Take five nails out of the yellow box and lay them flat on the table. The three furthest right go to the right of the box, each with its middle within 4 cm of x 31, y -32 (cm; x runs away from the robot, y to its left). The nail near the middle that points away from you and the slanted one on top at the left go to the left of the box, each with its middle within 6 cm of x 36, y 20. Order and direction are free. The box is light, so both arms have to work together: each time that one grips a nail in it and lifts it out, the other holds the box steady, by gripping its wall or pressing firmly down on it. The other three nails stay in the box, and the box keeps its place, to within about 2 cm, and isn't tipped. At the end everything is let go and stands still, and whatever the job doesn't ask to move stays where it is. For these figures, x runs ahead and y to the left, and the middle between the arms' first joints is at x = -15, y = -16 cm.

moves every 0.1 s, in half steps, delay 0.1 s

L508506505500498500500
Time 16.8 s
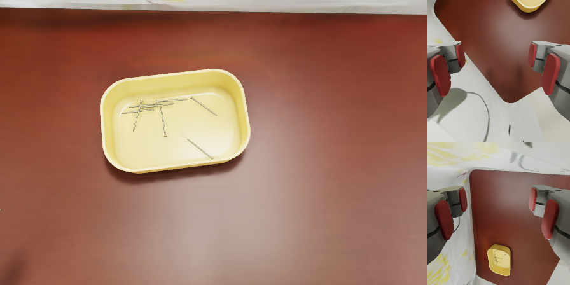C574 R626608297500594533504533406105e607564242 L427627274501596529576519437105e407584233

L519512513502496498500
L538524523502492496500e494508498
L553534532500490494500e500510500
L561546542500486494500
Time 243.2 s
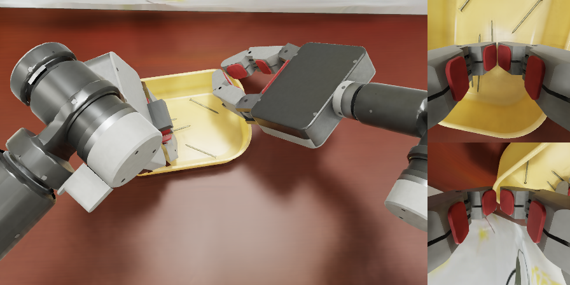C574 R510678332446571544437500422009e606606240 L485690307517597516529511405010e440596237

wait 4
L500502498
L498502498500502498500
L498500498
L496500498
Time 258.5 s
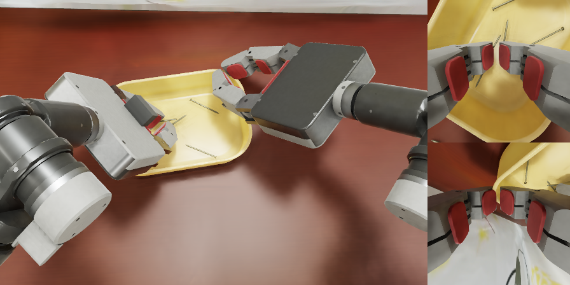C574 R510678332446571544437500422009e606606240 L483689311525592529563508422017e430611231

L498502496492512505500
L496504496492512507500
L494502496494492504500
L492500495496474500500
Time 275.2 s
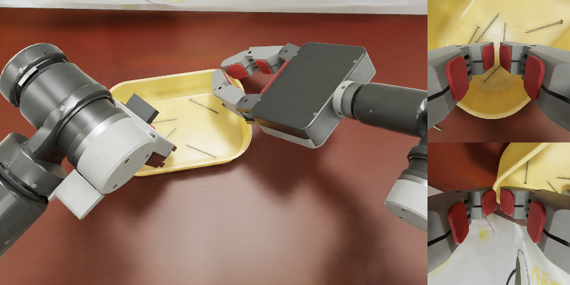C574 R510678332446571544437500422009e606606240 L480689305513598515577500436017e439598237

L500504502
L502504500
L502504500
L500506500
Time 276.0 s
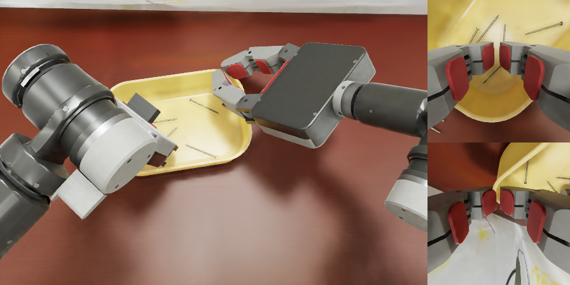C574 R510678332446571544437500422009e606606240 L480689305513598515576500435017e439598237

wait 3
L500502500
L498504498502502498500
L498502498
L496504496502500500500
L496504496504498498500
L498504496
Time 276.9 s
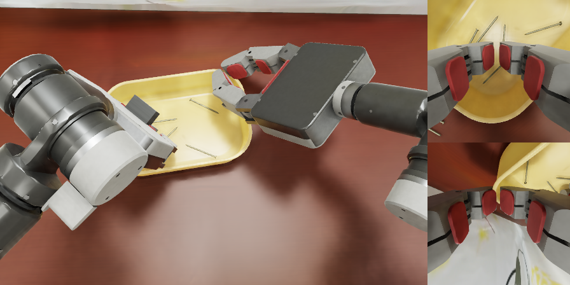C574 R510678332446571544437500422009e606606240 L480689305515597517576500435017e437601236

L496504496
L496504496502500498500
L498504498
L498504498
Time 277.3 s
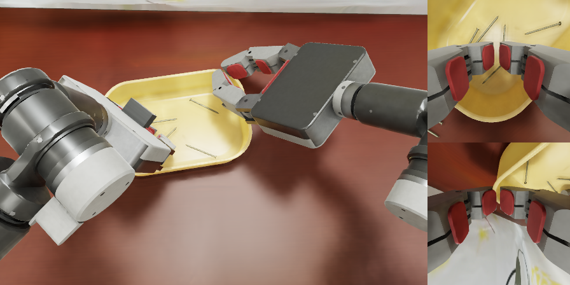C574 R510678332446571544437500422009e606606240 L480689305517597520576500435016e433605234

hold
hold
L498504498
L498504498
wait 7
L498502498500500500500
L498502496502500498500
L496504496504500496500
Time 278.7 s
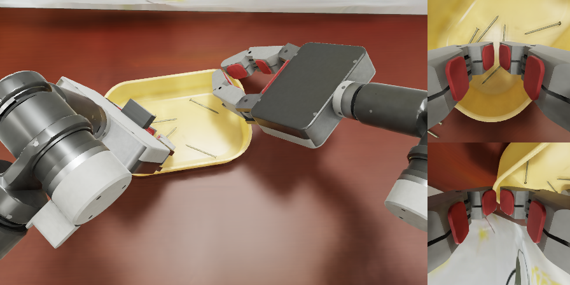C574 R510678332446571544437500422009e606606240 L480689305517596520576500435016e432606234

L496504496
L496504496502500498500
L496504496502500496500
L496504496
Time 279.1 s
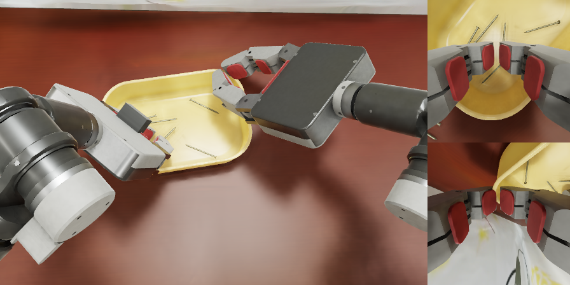C574 R510678332446571544437500422009e606606240 L480689304520595522576500435016e429609232

L498504498
hold
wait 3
L500502502504496500500
L502500504508492497500
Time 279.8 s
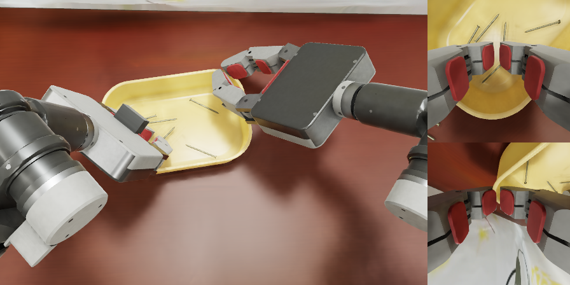C574 R510678332446571544437500422009e606606240 L479689304521595524577499436017e428611231

L502502504506488498500
L502504504504486498500
L504504504504484498500
L504504504502484498500
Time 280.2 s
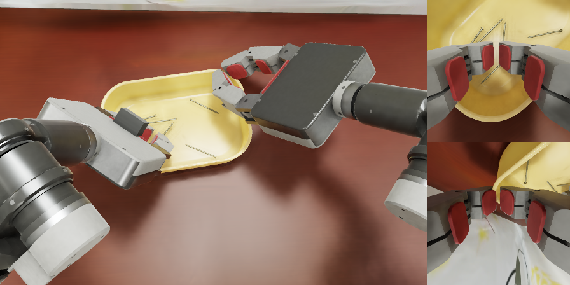C574 R510678332446571544437500422009e606606240 L479689305520593530583501444016e427616229

L502504502502484498500
L502502504504484498500
L502502502502492498500
L502504498
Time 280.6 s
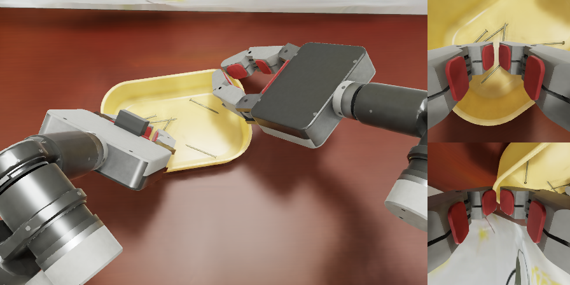C574 R510678332446571544437500422009e606606240 L480689307518592534588500453016e429619227

hold
hold
L500502502500492500500
L502502506500484500500
L504502506500484500500
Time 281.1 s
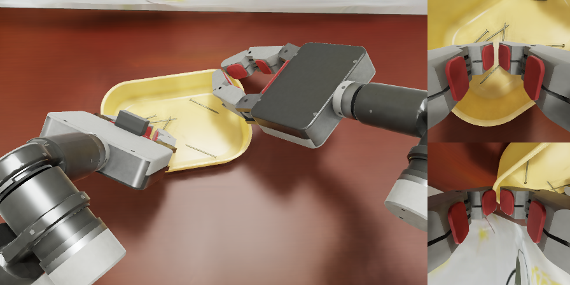C574 R510678332446571544437500422009e606606240 L480689307517592535590500456016e429619227

L504502504500484500500
L502504506502484500500
L502504506502484500500
L502502504500484500500
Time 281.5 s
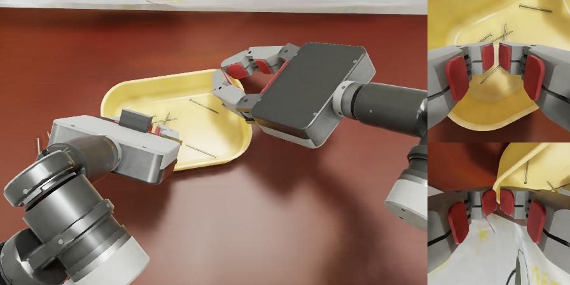C574 R510678332446571544437500422009e606606240 L480689308512592538595500468016e433620226

L502502506500484500500
L502502504500492500500
hold
hold
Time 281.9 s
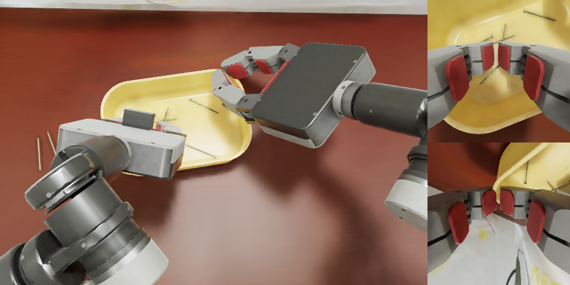C574 R510678332446571544437500422009e606606240 L480689309509592539598500478015e437620226

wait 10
L500504502500490500500
L500504506500482500500
L500502506500482500500
L500502506498482500500
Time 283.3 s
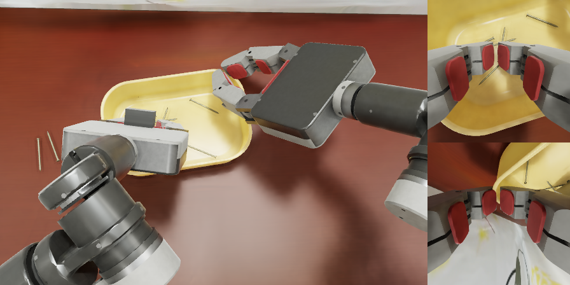C574 R510678332446571544437500422009e606606240 L480689310506591540599500487015e439619226

L500502506498482500500
L500502506500480500500
L500502502500490500500
hold
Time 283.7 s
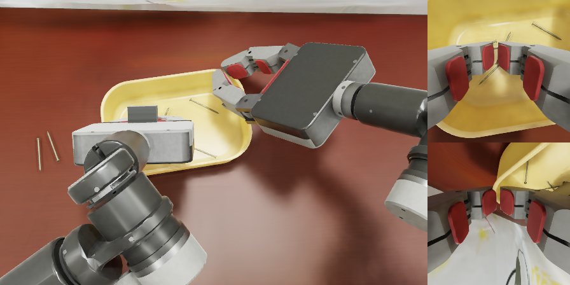C574 R510678332446571544437500422009e606606240 L480689312500592540600499500015e444617227

hold
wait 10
L502504500492500501500
L502506500484500501500
L502502500482500499500
